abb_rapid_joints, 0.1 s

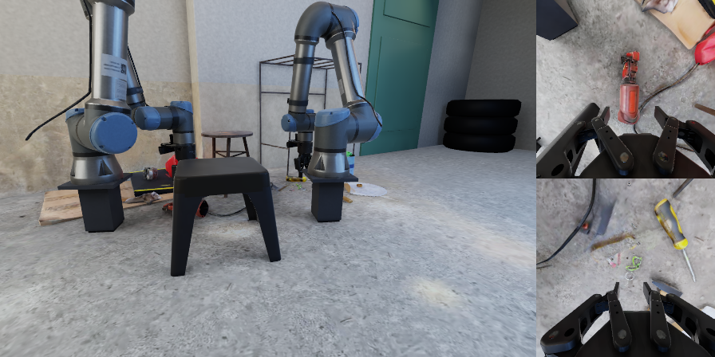R joints -68 -113 -147 -10 90 -19, 360 -397 79, 0 1 -100, 64 -77 0, 47. L joints -135 -99 -158 -13 90 -112, 89 125 110, 0 0 -100, 91 -40 0, 84. Camera -930 -75 416, 96 -10 -26, -11 -99 0
T_ROB_R: MoveAbsJ [-68.1,-113.0,-146.8,-10.3,90.3,-18.9], vmax, fine, tool0;
T_ROB_R: g_MoveTo 47.2;
T_ROB_L: MoveAbsJ [-134.8,-99.1,-157.9,-13.0,90.1,-111.7], vmax, fine, tool0;
T_ROB_L: g_MoveTo 83.5;

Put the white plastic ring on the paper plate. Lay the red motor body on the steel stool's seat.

T_ROB_R: MoveAbsJ [-67.9,-122.8,-146.4,-0.8,90.3,-18.8], vmax, fine, tool0;
T_ROB_R: g_MoveTo 47.6;
T_ROB_L: MoveAbsJ [-135.3,-116.3,-158.4,4.7,90.1,-110.8], vmax, fine, tool0;
